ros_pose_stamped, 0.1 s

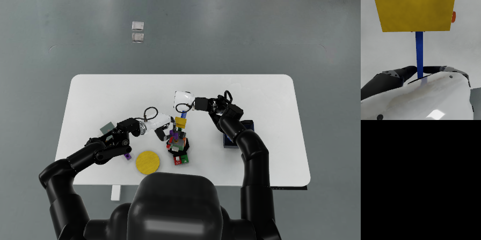R 549 -52 131, 20 -4 -98, 27 96 1, 7, tips -20 121 198, -21 156 219, -32 110 174, -53 115 167, -72 125 156. L 397 1 196, -35 -63 -70, 88 -47 -1, 12, tips 30 118 189, 33 168 199, 39 126 149, 60 131 142, 82 135 135. Camera 15 -40 1221, 40 1 -92, -2 -100 -2
right_pose: {position: {x: 0.5494, y: -0.0518, z: 0.1307}, orientation: {x: 0.139, y: 0.985, z: -0.007, w: 0.101}}
right_gripper: {position: 0.0067}
right_thumb: {thumb_x: -0.0198, thumb_y: 0.1210, thumb_z: 0.1985}
right_index: {index_x: -0.0206, index_y: 0.1562, index_z: 0.2190}
right_middle: {middle_x: -0.0316, middle_y: 0.1097, middle_z: 0.1742}
right_ring: {ring_x: -0.0529, ring_y: 0.1152, ring_z: 0.1672}
right_little: {little_x: -0.0720, little_y: 0.1250, little_z: 0.1564}
left_pose: {position: {x: 0.3968, y: 0.0014, z: 0.1962}, orientation: {x: 0.789, y: 0.475, z: -0.336, w: 0.195}}
left_gripper: {position: 0.0118}
left_thumb: {thumb_x: 0.0303, thumb_y: 0.1184, thumb_z: 0.1893}
left_index: {index_x: 0.0328, index_y: 0.1676, index_z: 0.1990}
left_middle: {middle_x: 0.0387, middle_y: 0.1263, middle_z: 0.1485}
left_ring: {ring_x: 0.0603, ring_y: 0.1307, ring_z: 0.1418}
left_little: {little_x: 0.0815, little_y: 0.1345, little_z: 0.1354}

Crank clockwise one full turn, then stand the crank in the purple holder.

right_pose: {position: {x: 0.5494, y: -0.0518, z: 0.1307}, orientation: {x: 0.140, y: 0.985, z: -0.008, w: 0.101}}
right_gripper: {position: 0.0000}
right_index: {index_x: -0.0207, index_y: 0.1559, index_z: 0.2189}
right_middle: {middle_x: -0.0316, middle_y: 0.1097, middle_z: 0.1740}
right_ring: {ring_x: -0.0529, ring_y: 0.1152, ring_z: 0.1671}
left_pose: {position: {x: 0.3978, y: 0.0033, z: 0.2081}, orientation: {x: 0.790, y: 0.475, z: -0.334, w: 0.195}}
left_gripper: {position: 0.0000}
left_thumb: {thumb_x: 0.0303, thumb_y: 0.1181, thumb_z: 0.1893}
left_index: {index_x: 0.0328, index_y: 0.1677, index_z: 0.1990}
